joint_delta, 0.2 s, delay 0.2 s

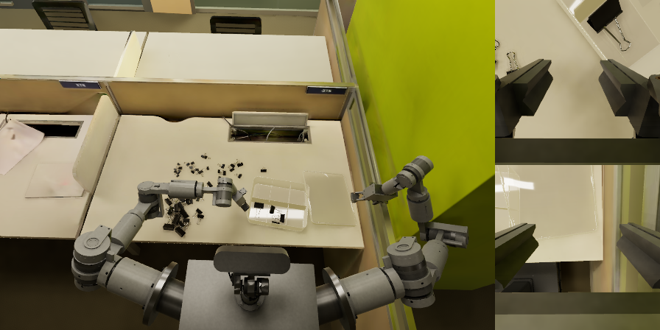R joints 128 -43 -79 -114 65 134 43, 402 -478 272, 24 3 -97, -4 -100 -4, 74. L joints 26 85 -16 -83 -50 81 -43, 455 52 101, 21 -16 -96, -74 -68 -5, 48. Camera -178 8 1437, 54 1 -84, 4 -100 1

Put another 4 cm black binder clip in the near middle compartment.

L563408402450505574366499
